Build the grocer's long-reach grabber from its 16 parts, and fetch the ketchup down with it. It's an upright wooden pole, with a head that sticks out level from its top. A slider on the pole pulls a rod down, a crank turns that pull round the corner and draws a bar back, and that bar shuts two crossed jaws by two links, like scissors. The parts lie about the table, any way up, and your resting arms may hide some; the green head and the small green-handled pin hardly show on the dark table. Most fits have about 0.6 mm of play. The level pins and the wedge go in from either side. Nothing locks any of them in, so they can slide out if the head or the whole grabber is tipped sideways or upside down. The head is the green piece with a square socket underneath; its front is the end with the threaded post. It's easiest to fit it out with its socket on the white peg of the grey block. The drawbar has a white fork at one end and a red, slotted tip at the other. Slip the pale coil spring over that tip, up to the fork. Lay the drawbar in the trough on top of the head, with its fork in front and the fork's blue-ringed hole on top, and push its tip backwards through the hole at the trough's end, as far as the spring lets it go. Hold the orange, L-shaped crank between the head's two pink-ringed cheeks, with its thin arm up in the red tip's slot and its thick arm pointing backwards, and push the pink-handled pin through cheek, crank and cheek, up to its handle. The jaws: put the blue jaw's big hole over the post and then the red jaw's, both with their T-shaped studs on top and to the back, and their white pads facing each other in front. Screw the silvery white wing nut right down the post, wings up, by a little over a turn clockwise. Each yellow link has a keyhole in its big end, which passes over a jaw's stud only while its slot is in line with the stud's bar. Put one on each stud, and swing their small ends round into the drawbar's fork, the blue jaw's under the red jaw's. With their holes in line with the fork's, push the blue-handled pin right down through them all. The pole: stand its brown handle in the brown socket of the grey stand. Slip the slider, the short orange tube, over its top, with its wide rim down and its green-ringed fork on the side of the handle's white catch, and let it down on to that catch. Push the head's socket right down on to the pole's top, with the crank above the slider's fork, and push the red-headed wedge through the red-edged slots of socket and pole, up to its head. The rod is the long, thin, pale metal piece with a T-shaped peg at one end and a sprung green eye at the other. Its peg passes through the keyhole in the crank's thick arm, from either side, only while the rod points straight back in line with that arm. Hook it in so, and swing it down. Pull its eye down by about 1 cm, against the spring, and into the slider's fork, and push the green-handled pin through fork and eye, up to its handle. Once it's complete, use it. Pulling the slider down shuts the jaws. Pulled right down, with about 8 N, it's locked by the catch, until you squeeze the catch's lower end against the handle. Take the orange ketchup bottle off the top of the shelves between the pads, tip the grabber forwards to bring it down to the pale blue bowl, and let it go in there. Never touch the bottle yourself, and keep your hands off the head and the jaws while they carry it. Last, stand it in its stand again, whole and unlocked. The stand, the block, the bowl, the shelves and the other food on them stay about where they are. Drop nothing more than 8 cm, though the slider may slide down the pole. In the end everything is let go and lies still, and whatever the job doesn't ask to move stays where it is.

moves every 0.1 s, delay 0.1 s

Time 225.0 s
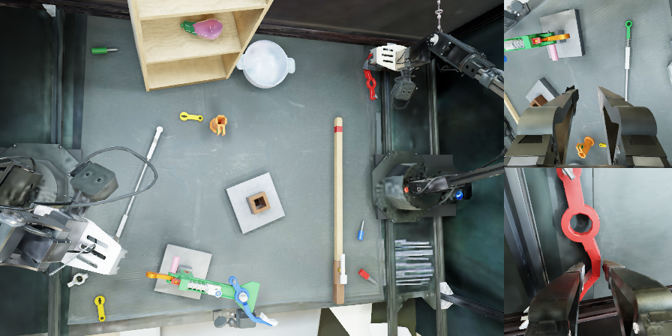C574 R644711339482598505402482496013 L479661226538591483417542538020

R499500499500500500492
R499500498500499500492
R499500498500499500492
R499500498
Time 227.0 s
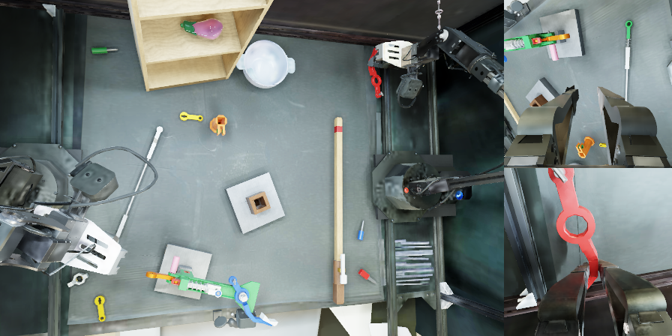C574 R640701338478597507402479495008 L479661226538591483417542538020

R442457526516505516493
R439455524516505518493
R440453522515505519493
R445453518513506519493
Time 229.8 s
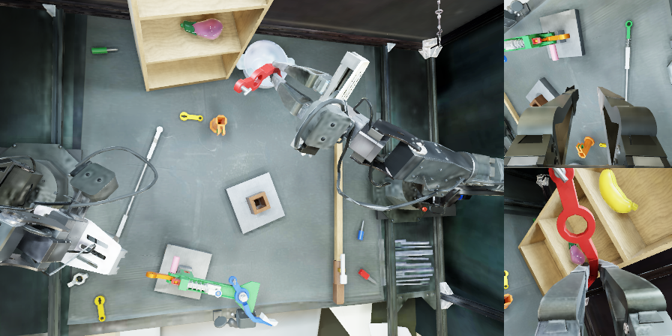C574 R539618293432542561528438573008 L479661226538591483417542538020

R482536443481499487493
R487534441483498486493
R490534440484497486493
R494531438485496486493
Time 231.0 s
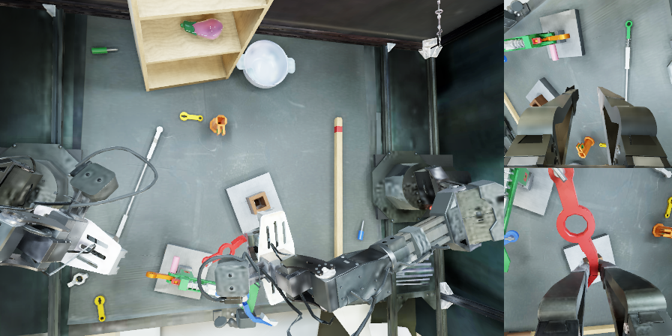C574 R541657224476596514484481597008 L479661226538591483417542538020

R528514437491488482493
R524514450492490486493
R519515462494492490493
R508512480496496496493
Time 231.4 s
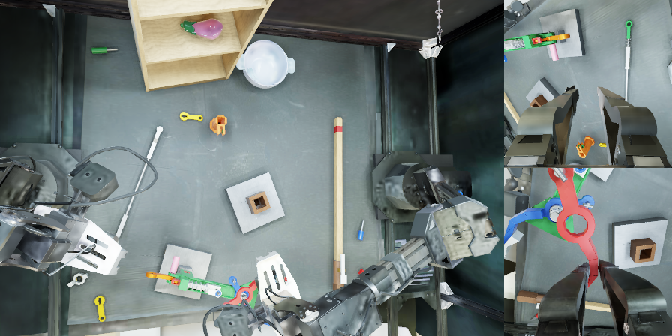C574 R551665203496600503468496595008 L479661226538591483417542538020

R502512494
R499506500
R497500502
R497496502
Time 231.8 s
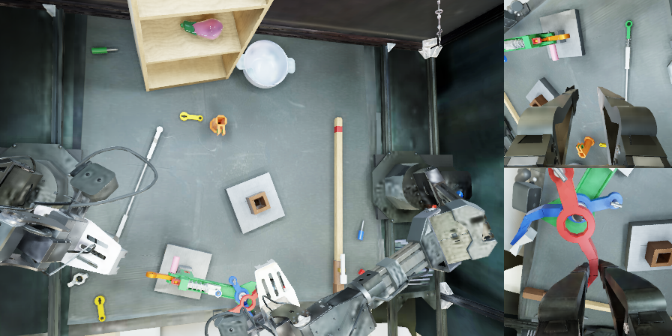C574 R553670200500600501465499594008 L479661226538591483417542538020

R497495502
R497495502
R497494502
R497495502
R498494502
R497494502
R497494502
R497494502
R497494502
R497494502
R497494502
R497494502
R497494502
R497494502
R497494502
R498494502
R497494502
R497494502
R497494502
R498494502
R497494502
R497494502
R498494502
R498494502
R498495502
R498494502
R498495502
R498494502
R498495502
R498494502
R498495502
R498494502
R498492502
R497489503
R496490504
R497493503
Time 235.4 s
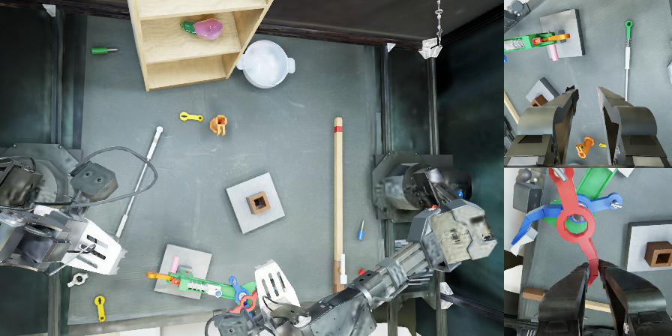C574 R553669200499600501465499594008 L479661226538591483417542538020

R497495502
R497496502
R498497503
R498498503
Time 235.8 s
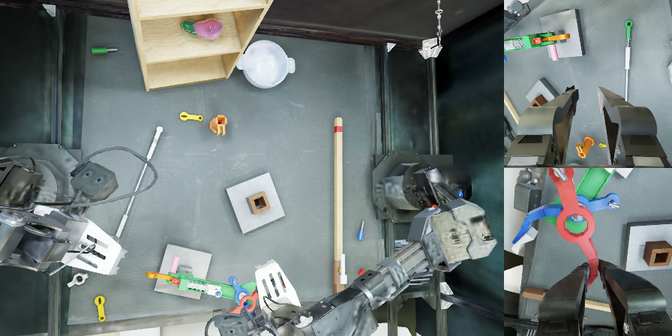C574 R553668200499600501465499594008 L479661226538591483417542538020

R498498503
R498498502
R498498502
R498498503
R498498502
R498498503
R497498503
R498498503
R498498502
R498499502
R498501502
R498504502
R499507502
R499509502
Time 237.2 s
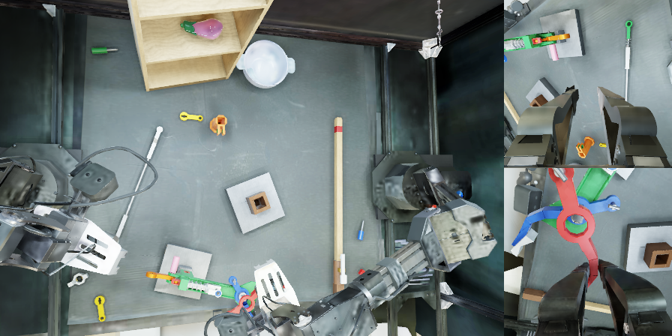C574 R553670200499600501465499594008 L479661226538591483417542538020

R499508502
R500507503
R500508503
R499506502
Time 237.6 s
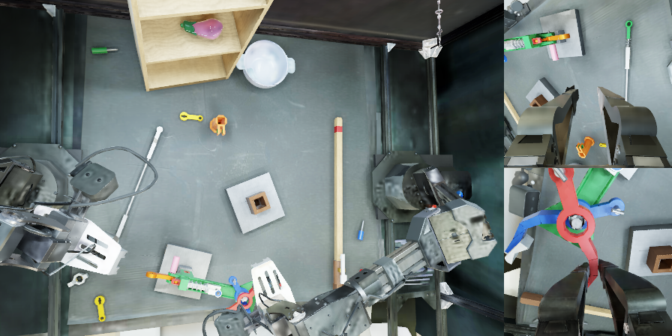C574 R553674200499600501465499594008 L479661226538591483417542538020

R499505502499500501493
R499504502
R500505503
R499504503
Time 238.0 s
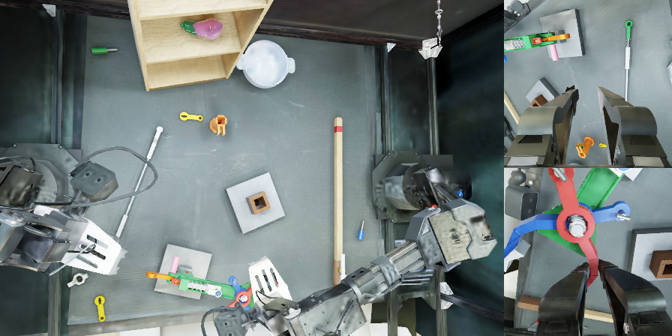C574 R553678199500600501465499594008 L479661226538591483417542538020

R499503503499501501493
R499505503
R498504504
R499502504
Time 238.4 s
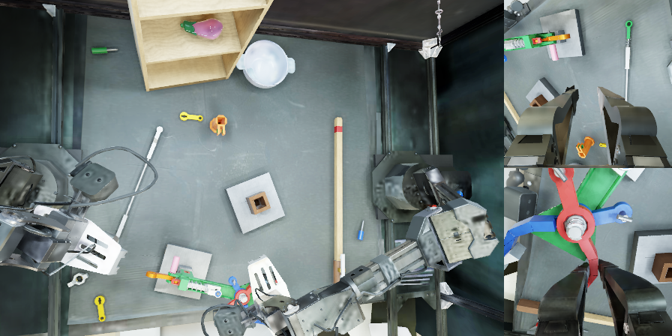C574 R553680200499600500465500594008 L479661226538591483417542538020

R499500503
R499499503
R499499503
R499499503
R499499503
R499499503
R499499503
R499499503
R499499503
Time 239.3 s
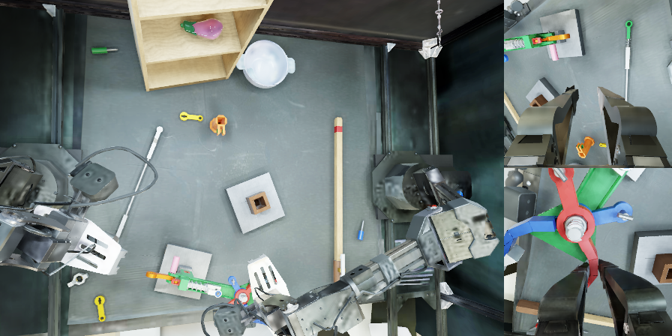C574 R553680200499600500465500594008 L479661226538591483417542538020

R499499502
R499499502
R499499502
R499499502500500500514
R499499502500500500510
R498499501500500500507
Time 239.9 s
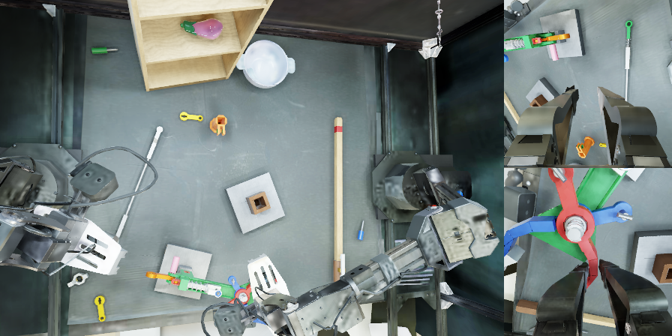C574 R553680200499600500465500594014 L479661226538591483417542538020

hold
hold
hold
hold
hold
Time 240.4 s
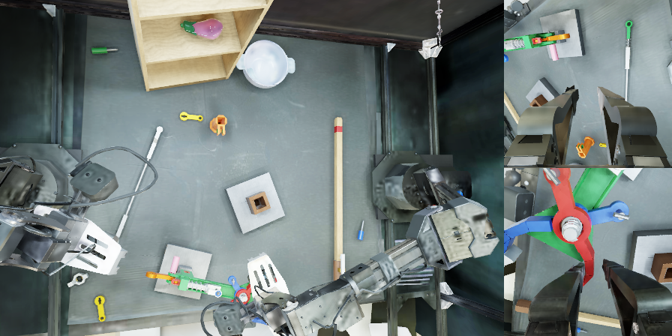C574 R553680201499600500465500594018 L479660226538591483417542538020

hold
hold
hold
hold
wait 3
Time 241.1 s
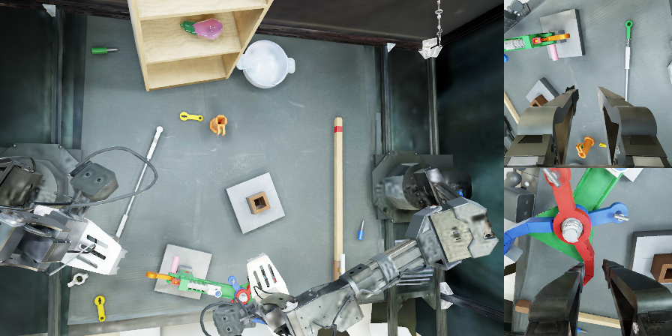C574 R552680200499600500465500594018 L479660226538591483417542538020

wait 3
R501496500 L496509490501505503513
R501492500 L492518481502510506513
R501482500 L483532467505518510507
R500474501498501500500 L474543459508522513500
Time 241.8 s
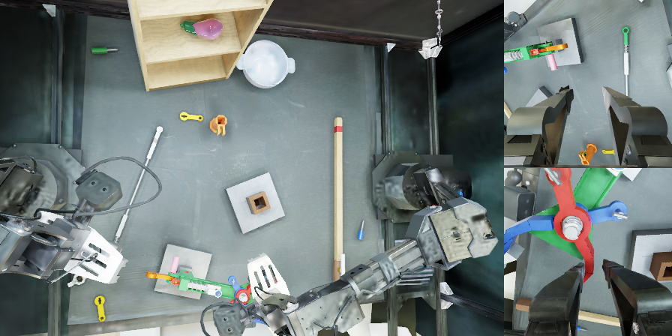C574 R552678200500600500465500594018 L478663221534592482419538545031

R503468504491502496500 L463550458511526514500
R505464510483504492500 L457552462512526514500
R505463519472506488500 L451551471513525512500
R506462524463508485500 L448550478514525511500
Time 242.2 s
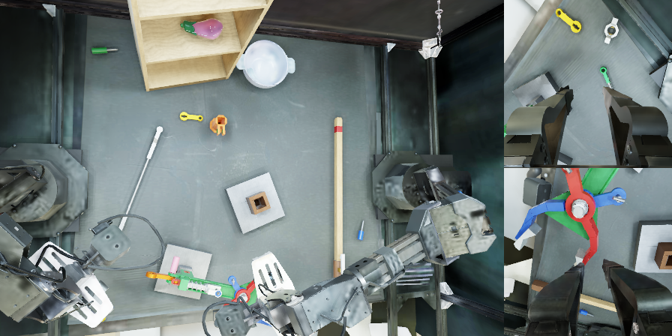C574 R554669201507599486467515593018 L467680206513598486433519572032

R503464523457506486500 L454541488512521508500
R501466519455503488500 L462533495511516506500
R496483512453500490500 L479519501507508503500
R491504507453499489500 L490509504503503501500
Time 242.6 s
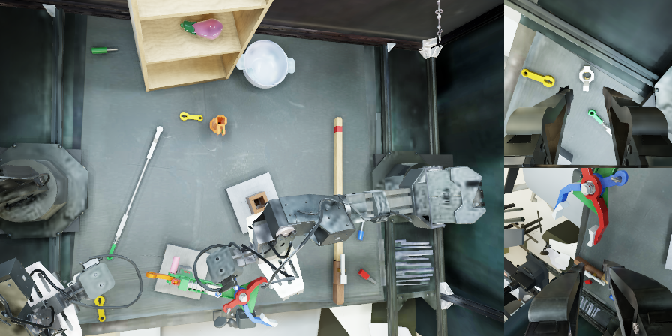C574 R554658209521578440479563575018 L452693199501600498452503588032

R484523506453501491500 L497504504
R479534508453503492500 L499503505
R480532509461505494500 L499503505
R484526509469506496500 L499503505
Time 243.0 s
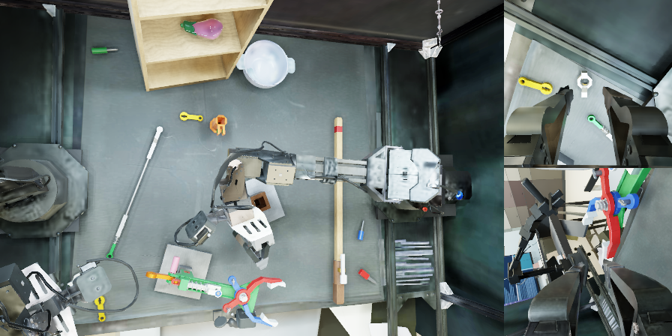C574 R549665211526538412486592536018 L451694199501600499453502588032

R491512506482505498500 L499502505
R497503502491502499500 L499502505
R500498500496501499500 L499502505
R501498500 L499502505
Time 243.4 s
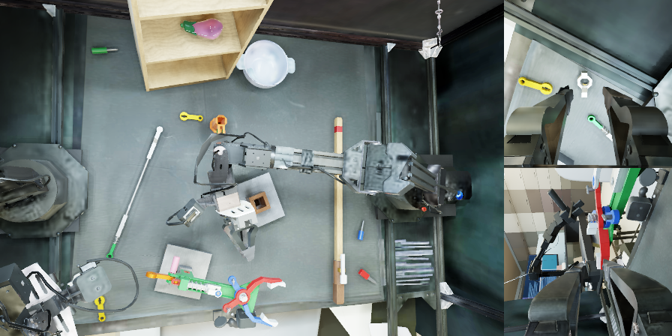C574 R544672213522514404491599512018 L451694199501600499453502588032

R501498500 L499502505
R501498500 L500501503
R501498500 L500500502
R501498501 L500500502
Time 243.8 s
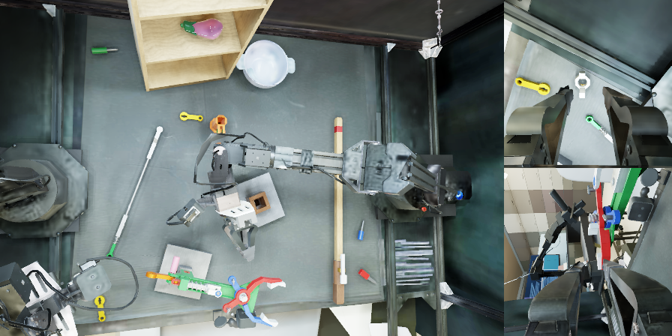C574 R545672213522513403491599511018 L451694200501600499453501588032

R501498501
R500498501
R500497501
R500498501
hold
R500498501
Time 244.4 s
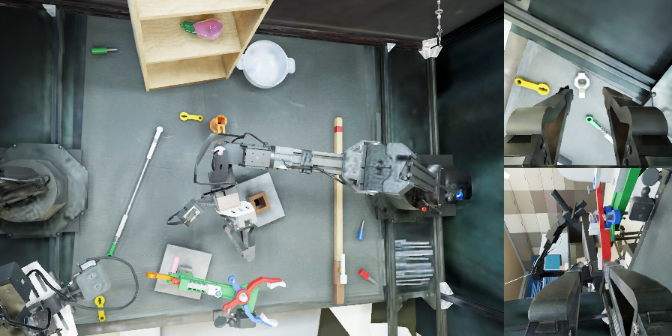C574 R545672213522512403492599510018 L451694200501600499453501588032

R500498501
R500498501
R500498501
R500498501 L508505501
R500498501 L515510502
R500498501 L524520502501501500500
R500498501 L527527502
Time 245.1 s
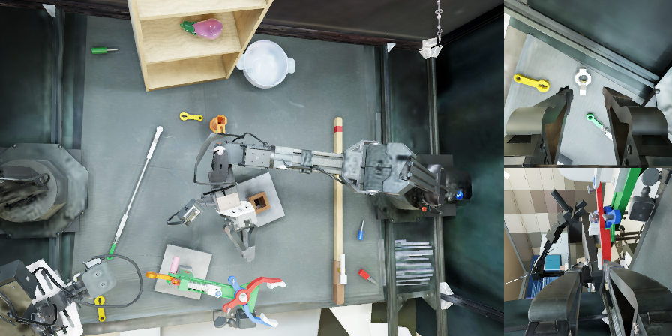C574 R545672213522512403492599510018 L454696200501600499453501588032

R500498501 L519530502
R500498501 L511529501
R500498501 L504524501
R500498501 L502520501
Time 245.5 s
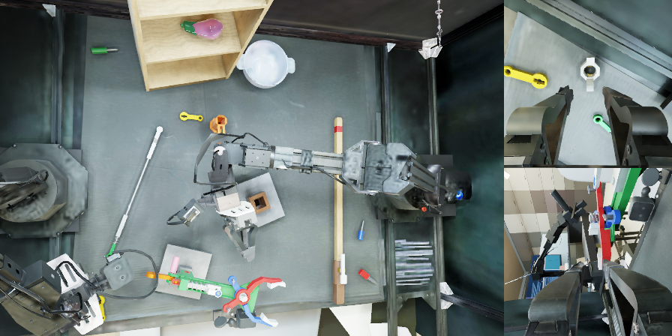C574 R545672213522512403492599510018 L459706201501600500454500589032

R500498501 L501515501
R500498501 L501512501
R500498501 L501507501
R500498501 L500504501
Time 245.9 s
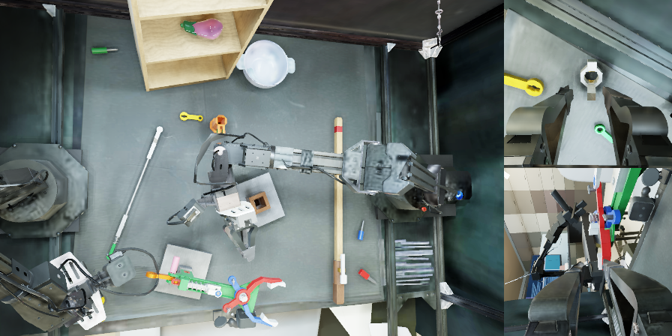C574 R545672213522512403492599510018 L460711201501600500454501589032

R500498501 L500502502
R500498501 L500502502
R500498501
R500498501 L500502501
L501501501
R500498501 L501501501
R500498501
R500498501
hold
R500498501
R500498501
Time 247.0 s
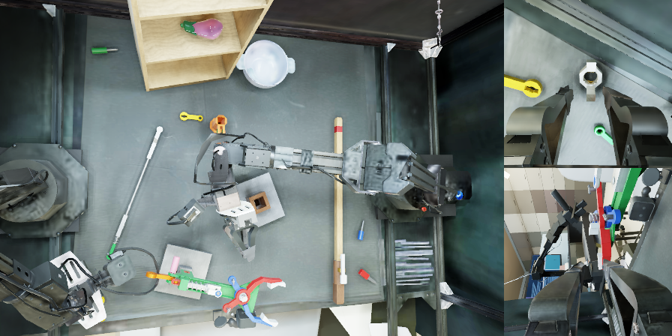C574 R545672213522512403492599510018 L460711201501600500454500589032

R500498501
L500500500500500500468
L500500500500500500468
L500500500500500500481
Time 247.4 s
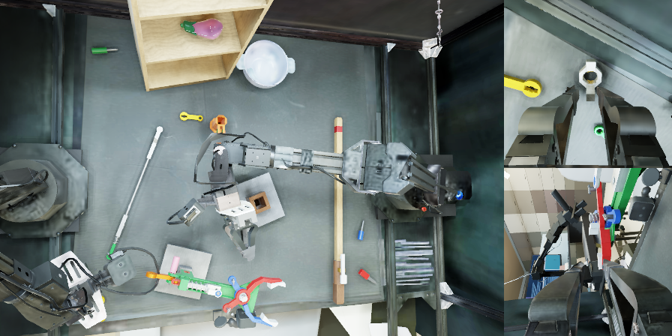C574 R545672213522512403492599510018 L460711201501600500454500589014

L500500500500500500492
L500500500500500500492
L500500500500500500492
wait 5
L500496500
L500492500
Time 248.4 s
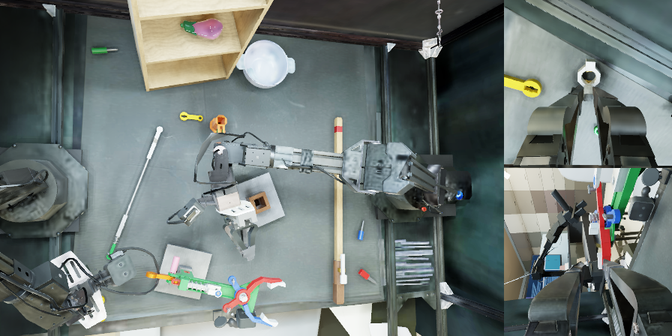C574 R545672213522512403492599510018 L460711201501600500454500589009

L501479498
L504467495
L515458484498502499492
L525454475498503499492
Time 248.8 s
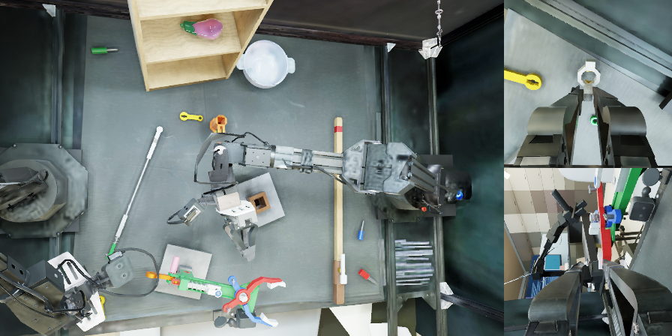C574 R545671213522512403492599510018 L460705202500600502455498589008

L537453466498503499492
L545454462499504499492
L551455463499504499492
L553455466498504499492
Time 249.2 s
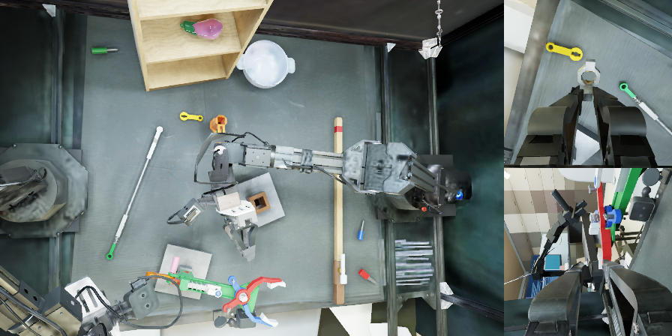C574 R545671213522512403492599510018 L473690192500600502460498591008

L557455471498504499492
L559454474498505499492
L562456479498505499492
L564458484498505499492
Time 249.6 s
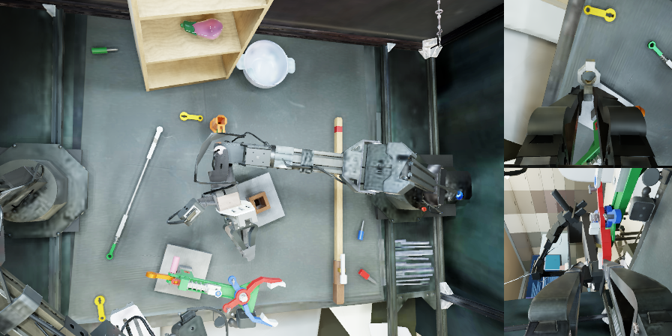C574 R545671213522512403492599510018 L492677183499600502466498594008

L567462491498506499492
L568465496498506499492
L544475499498503498492
L521483499498501497492
